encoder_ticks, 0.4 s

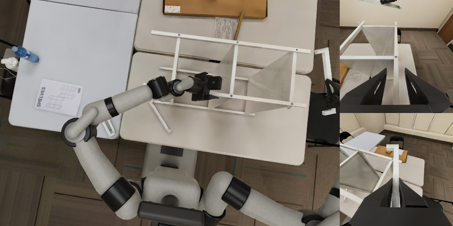R joints -36 107 -18 -95 84 23 -43, 486 -500 607, 82 29 -50, 35 -94 4, 14. L joints -84 43 -66 -110 73 23 -34, 400 -115 548, 2 -87 -50, -100 -2 0, 43. Camera 227 38 1309, 8 2 -100, 15 -99 0
1633,3269,1845,971,3002,2313,1562,14,1092,2542,1295,796,2873,2307,1659,43

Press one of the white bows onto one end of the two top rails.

1687,3168,1945,1011,2947,2456,1662,0,1092,2542,1295,796,2873,2307,1659,44
